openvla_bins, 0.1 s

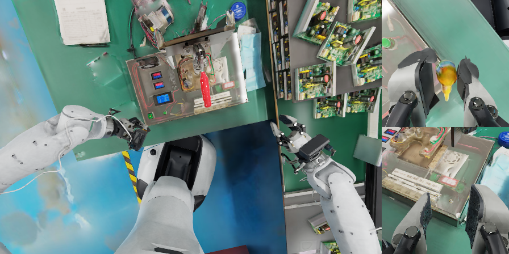R 291 -23 510, -62 -78 11, 77 -63 -8, 34. L -194 15 643, 61 9 79, -43 88 22, 19. Camera 777, -1 21 -98

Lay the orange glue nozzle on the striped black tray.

107 134 135 133 127 114 83 148 130 118 120 147 130 0
